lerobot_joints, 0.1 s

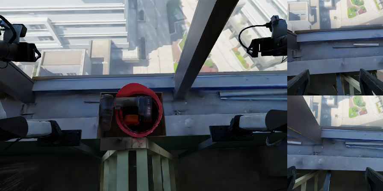R joints -12 76 99 -84 -6 -12, 273 -471 757, 50 0 -87, 3 -100 2, 98. L joints 11 76 99 -84 7 11, 273 460 756, 49 -3 -87, -5 -100 1, 72. Camera -176 23 1351, 40 -2 -92, -3 -100 1
{"right_j1.pos": -12.2, "right_j2.pos": 75.9, "right_j3.pos": 98.8, "right_j4.pos": -83.7, "right_j5.pos": -5.9, "right_j6.pos": -12.5, "right_grip.pos": 100, "left_j1.pos": 10.5, "left_j2.pos": 76.4, "left_j3.pos": 99.1, "left_j4.pos": -84.3, "left_j5.pos": 6.8, "left_j6.pos": 11.3, "left_grip.pos": 73}

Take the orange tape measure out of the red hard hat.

{"right_j1.pos": -12.2, "right_j2.pos": 75.9, "right_j3.pos": 98.8, "right_j4.pos": -83.7, "right_j5.pos": -5.9, "right_j6.pos": -12.5, "right_grip.pos": 100, "left_j1.pos": 3.2, "left_j2.pos": 74.3, "left_j3.pos": 98.0, "left_j4.pos": -85.5, "left_j5.pos": 5.2, "left_j6.pos": 11.7, "left_grip.pos": 72}
